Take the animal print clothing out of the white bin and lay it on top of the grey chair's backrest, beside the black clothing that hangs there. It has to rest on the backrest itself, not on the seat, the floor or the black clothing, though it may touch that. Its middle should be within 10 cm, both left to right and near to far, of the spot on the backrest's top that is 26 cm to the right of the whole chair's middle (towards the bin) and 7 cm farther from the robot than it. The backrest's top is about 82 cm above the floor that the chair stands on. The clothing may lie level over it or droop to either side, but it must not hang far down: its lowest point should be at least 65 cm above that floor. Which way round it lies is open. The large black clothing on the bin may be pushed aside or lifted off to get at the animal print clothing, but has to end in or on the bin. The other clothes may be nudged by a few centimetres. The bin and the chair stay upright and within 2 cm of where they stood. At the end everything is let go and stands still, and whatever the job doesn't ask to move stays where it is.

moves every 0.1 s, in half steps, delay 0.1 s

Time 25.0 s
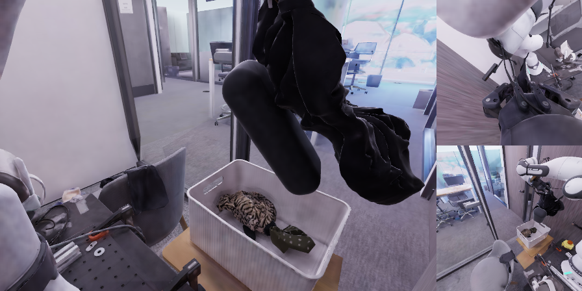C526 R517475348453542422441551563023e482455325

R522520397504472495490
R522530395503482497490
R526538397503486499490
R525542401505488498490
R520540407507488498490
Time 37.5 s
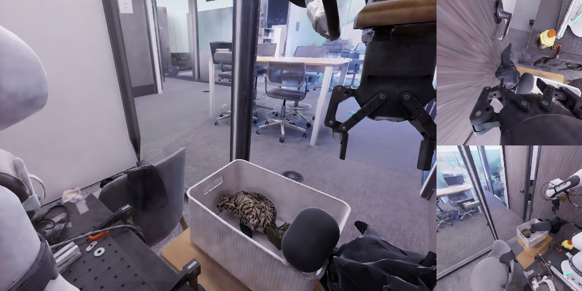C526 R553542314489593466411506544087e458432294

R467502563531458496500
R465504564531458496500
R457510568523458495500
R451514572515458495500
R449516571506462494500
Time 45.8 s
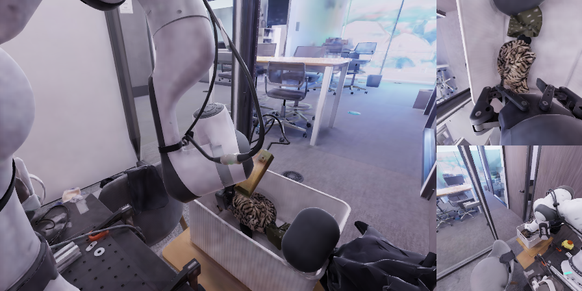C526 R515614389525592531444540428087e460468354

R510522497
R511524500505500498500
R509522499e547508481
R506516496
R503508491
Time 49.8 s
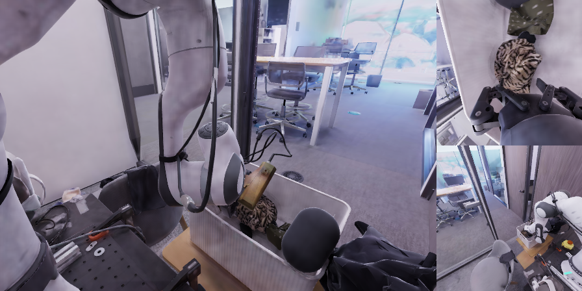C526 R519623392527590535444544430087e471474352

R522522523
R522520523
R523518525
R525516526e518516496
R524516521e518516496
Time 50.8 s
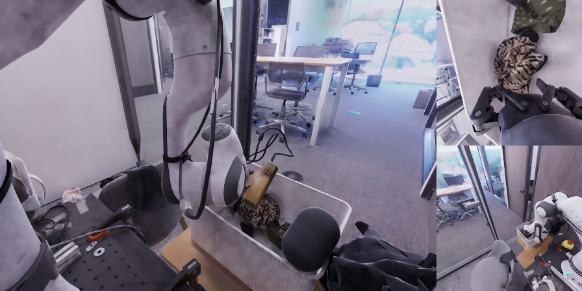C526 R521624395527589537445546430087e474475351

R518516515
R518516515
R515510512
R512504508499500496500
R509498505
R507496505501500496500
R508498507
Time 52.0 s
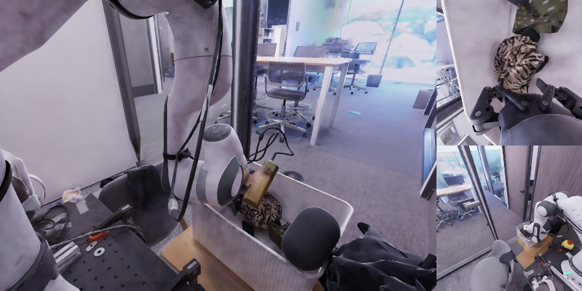C526 R522624396529588537445547431087e476476350

R514502515
R512504515
R510504514
R511504512
R511504512
R511506512
R509506512
R509506512
R494486494495504502500
R478468473491506507500
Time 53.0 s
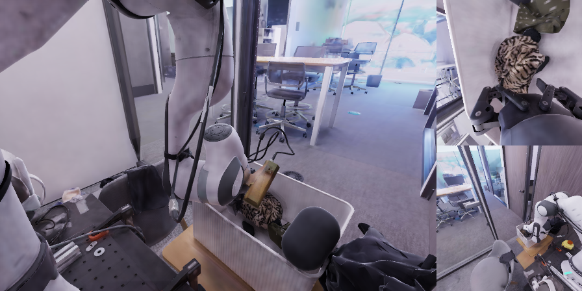C526 R523624397529588537445547431087e476474349

R462438457479506518500
R449410441467506527500
R434398430460504535500
R427392419458504536500
R423414405458504536500
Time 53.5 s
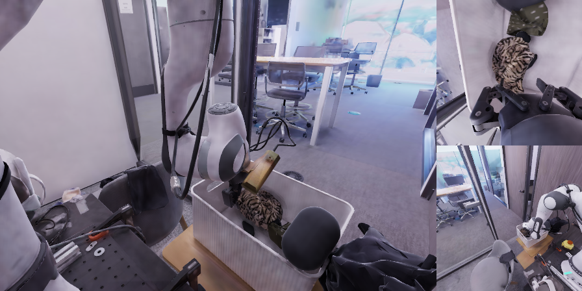C526 R519617393522594526441534427087e475463342

R425440401458502534500
R438468418468500525500
R449486433478500515500
R454498443484500509500
R457502453489500507500
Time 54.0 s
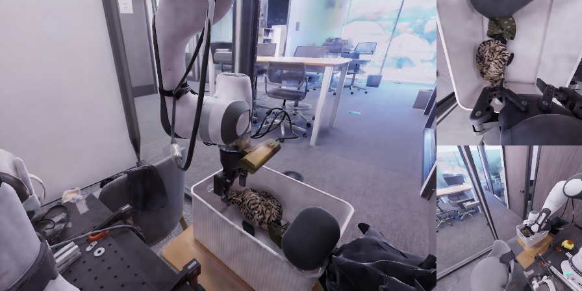C526 R509606381503600505436506423087e474448324

R463500459492500506500
R471498462492500504500
R475496463493502502500
R477494464493502502500
R477494464
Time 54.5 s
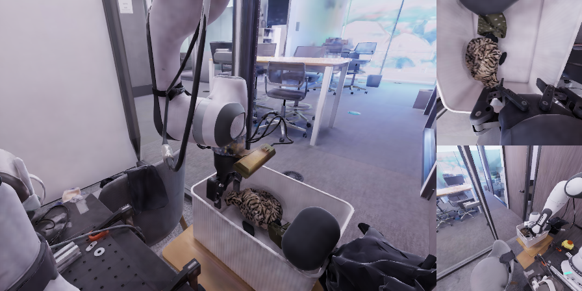C526 R504607376501600503436502423087e473447323

R479494465
R479494465
R483494471
R482496468
R479498465
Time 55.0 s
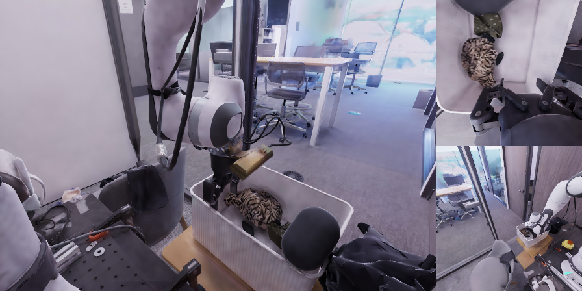C526 R502606374500600502436501423087e472446322

R479498465
R480498467
R482498472
R485498476
R485498476
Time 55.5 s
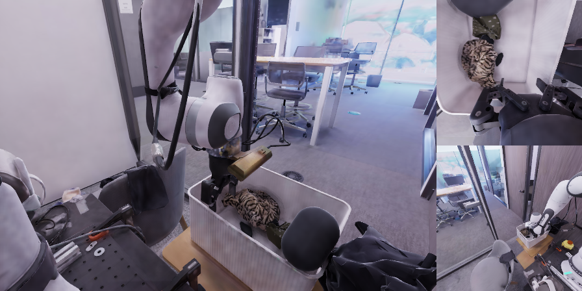C526 R501606373500600501436501423087e471445322

R486500478
R486500478
R486500478
R486500478
R483500475
R483498475
R484498479
R485498482
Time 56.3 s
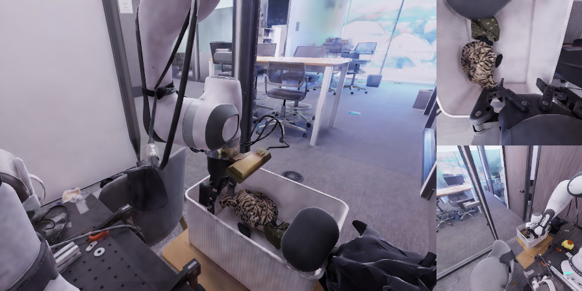C526 R500606370500600501436500423087e471444321

R488498487
R490498492
R504496512506490494500
R518494534515480488500
R531492551523472483500
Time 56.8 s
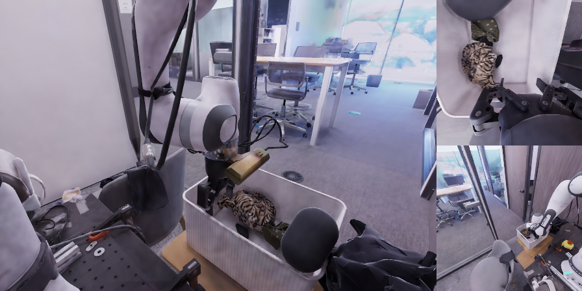C526 R499606370501600502438502422087e470444321

R537494562526466482500
R537504564528464482500
R533514563529464483500
R530526559531464484500
R526536558533464486500
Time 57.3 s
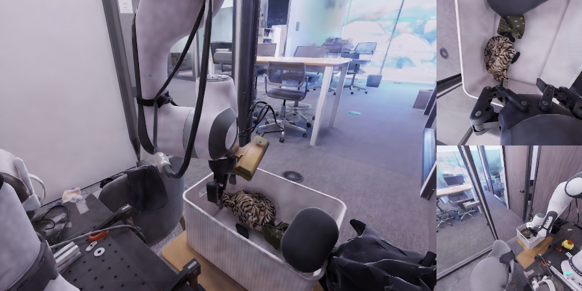C526 R504603379510597521456523413087e472446323

R523544555533464486500
R523550555534464487500
R525558549527472489500
R523560544522480493500
R522558540517486495500
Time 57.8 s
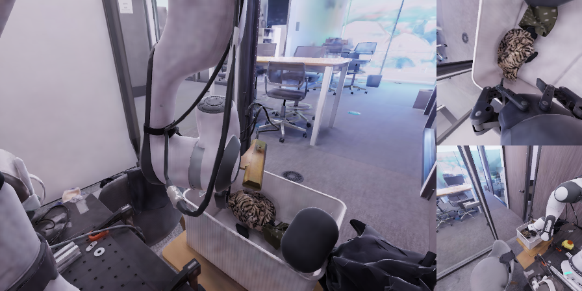C526 R506607386511590542475543413087e480456329

R521550537514488496500
R519540530510492497500
R518534528510494497500
R517530525510496497500e551546476
R515530524509496499500
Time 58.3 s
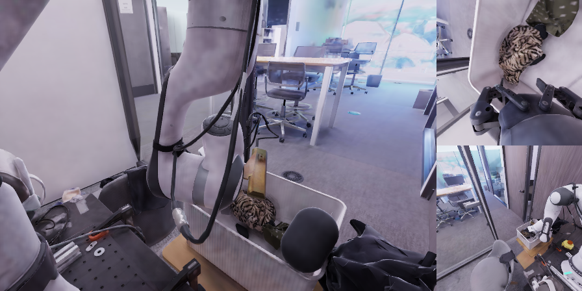C526 R508613390511587547481549415087e487465331

R514530522509496499500
R515532522509498499500
R514526522507500498500
R510522520506500500500
R509516518
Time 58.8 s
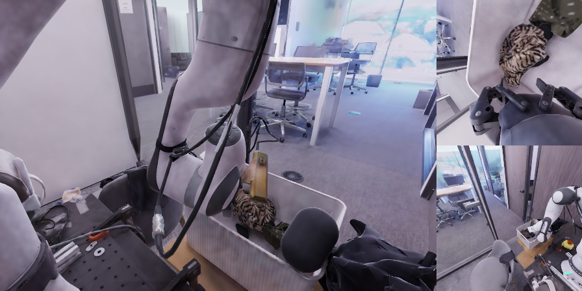C526 R509616391510586550484551416087e493469326

R509514518
R509512516
R509512516
R509512516
R509512516
R507512515
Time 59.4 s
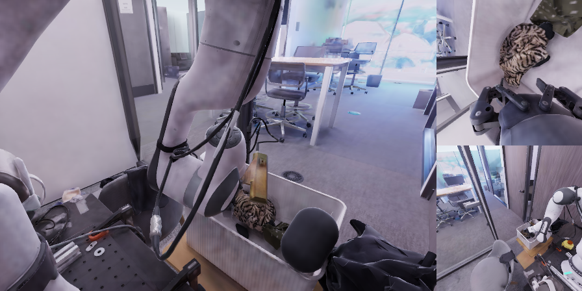C526 R509617391510586551484552416087e495470325

R507512511
R506510508
R504508506
R502504505
R502504505
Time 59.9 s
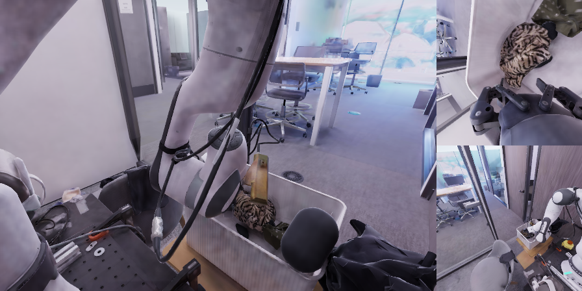C526 R509618393510585551484552416087e496472325

R503502503
R503502503
R503504503
R501504503
R501504504
R501502504
R501502504
R503502503
R503502503
R503502503
R501502503
R501512504
R499520508503498499500
R499528510
R498534512504496499500
R502536511
R504536512
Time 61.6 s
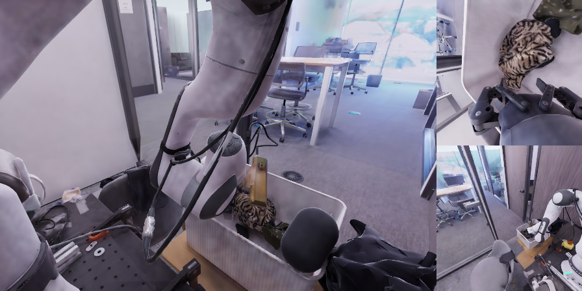C526 R509621393510585552485553416087e498475324

R505526510
R507520515
R509514518
R509512516
R510510514e512516491
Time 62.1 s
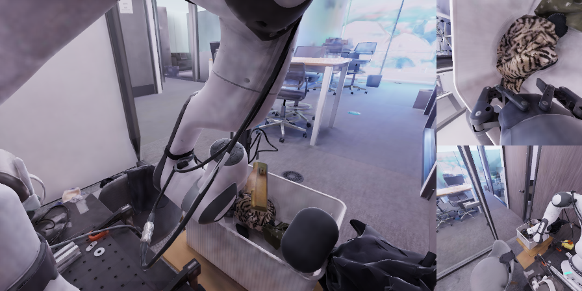C526 R510625395509584553485554417087e501480323

R511510512e510514489
R510508514
R511508512
R507508509
R504508506
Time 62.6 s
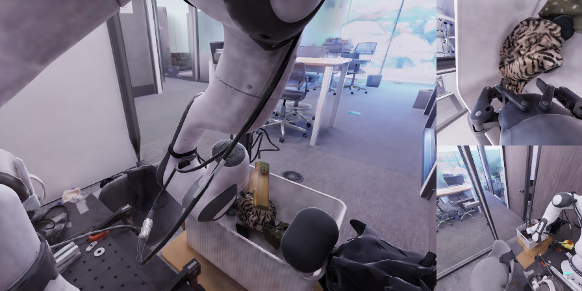C526 R512625397511583554485555418087e502482322

R502508505
R501508504
R501506504
R501504504
R501504504
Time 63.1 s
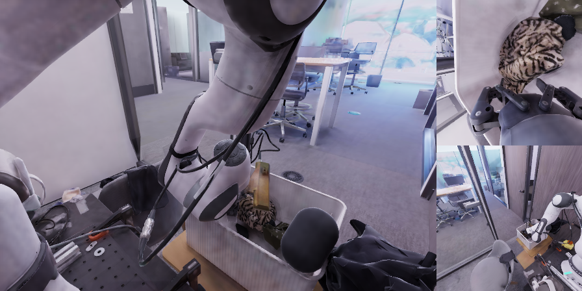C526 R512626397510584554485555418087e502483322

R501504503
R501502503
hold
hold
hold
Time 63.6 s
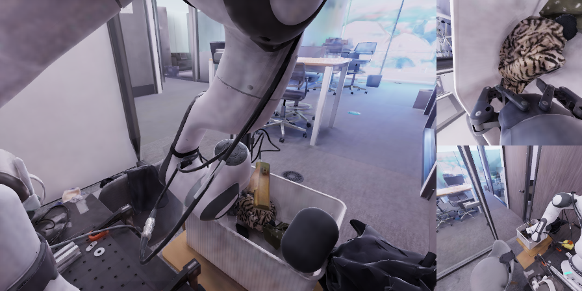C526 R512626398510584553485554417087e502483322

R503496503
R506492506500502500500
R511486506498510499500
R514480507496518501500
R516472508496528501500
R517464506494534498500
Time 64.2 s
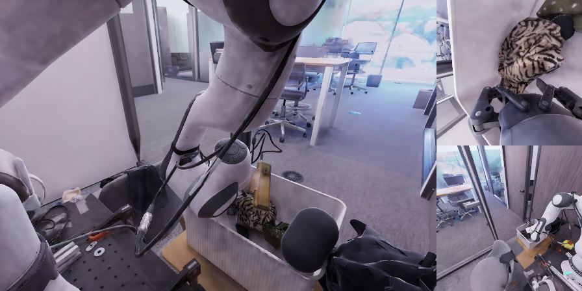C526 R513626398510585552481553417087e502482322

R519456507494540498500
R520450505497546497500
R519444500499546496500
R519444494500546494500
R520442490503544492500
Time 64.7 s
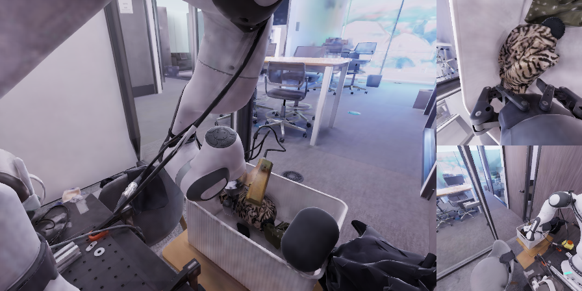C526 R516624399519587545462549421087e495478331

R521440488503542492500
R517438489505534493500
R515440488505528493500
R511450487505520493500e446460521
R507460486504514495500e459468513
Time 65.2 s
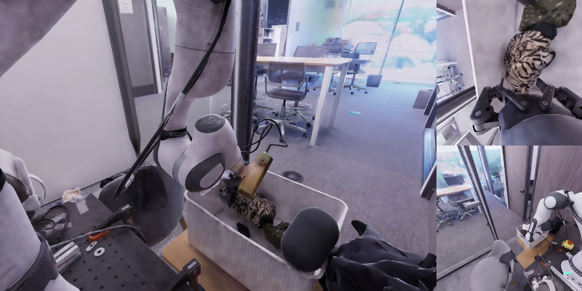C526 R518618400529588538446548431087e483471341

R503468484504508495500
R500474487503506497500
R498476489503504497500
R496476488503504497500
R495476490
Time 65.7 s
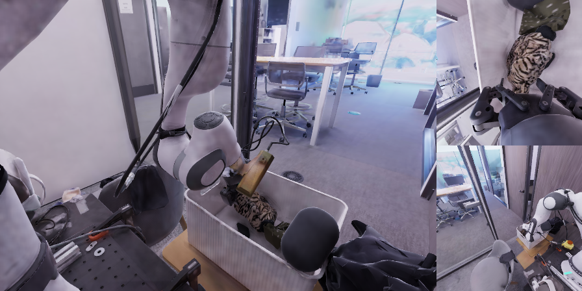C526 R520617399531587537444549433087e480469343

R495476490
R495476490
R495476490
R494476492
R494476492
R494476492
R494476492
R494476492
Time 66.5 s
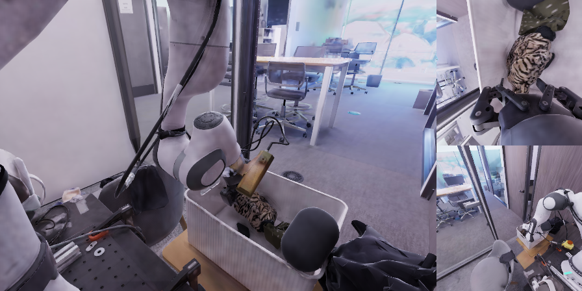C526 R520617399532587537444549433087e479469343

R494478492
R494484494
R498490495
R499496497
hold
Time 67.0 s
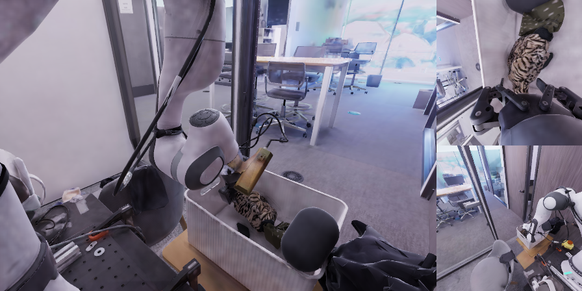C526 R519614398533586538444550434087e477467343

hold
hold
R503508497500506500500
R504516495499512502500
R503516497500510500500
R503520497497512501500
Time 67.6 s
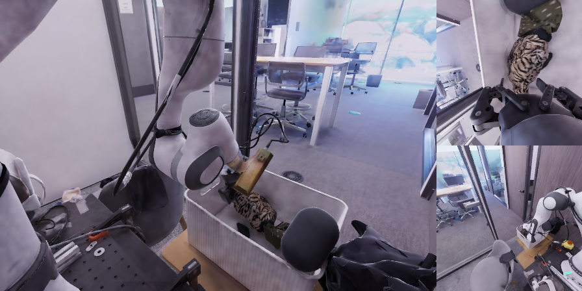C526 R519614398534586537442550436087e477467344

R505526498497512501500
R505530498497512501500
R507534498497512503500
R511536500497512503500
R514534503497512501500
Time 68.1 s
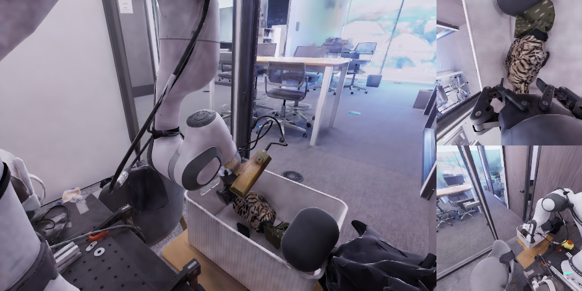C526 R519615397535587535439549439087e475468346

R513530505496508501500
R513528507497506501500
R510524508
R510522508
R510522508
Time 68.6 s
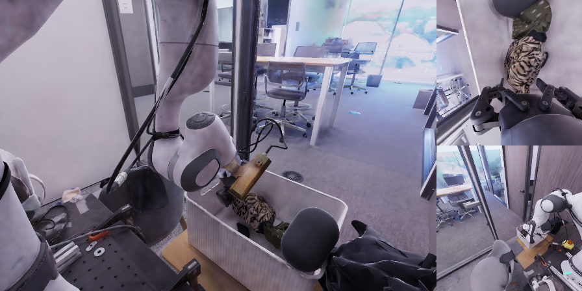C526 R519617396536587534436549441087e474469347

R510522508
R510522508
R511522506
R511520506
R507520505
R505518504
R505516504
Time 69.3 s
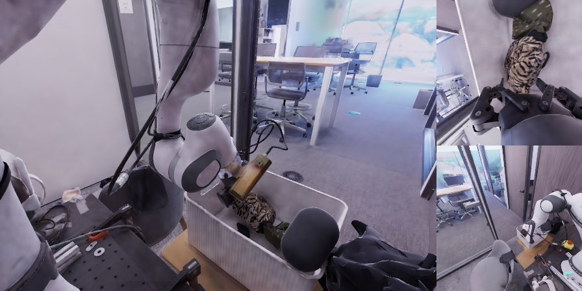C526 R520617396536587534436549441087e475470347

R505514504
R505514504
R502512505
R501508504
R499504504
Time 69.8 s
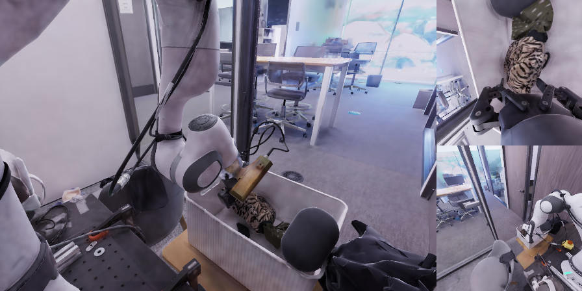C526 R521619397536588533435548442087e475471348

hold
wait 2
R496502499
R494502498
R493502495498498499491
R494502494498498499491
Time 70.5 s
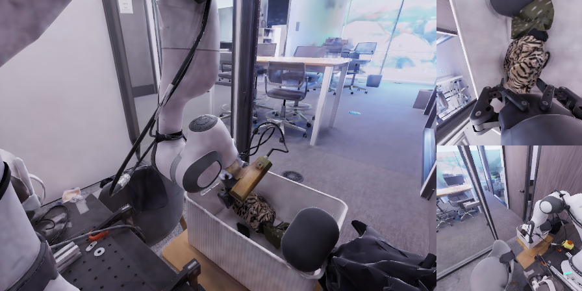C526 R520619397536588532434548442086e475471348

R492502493498498499490
R493502491
R494500492499498497460
R496500492499498497460
R496498492499498497460
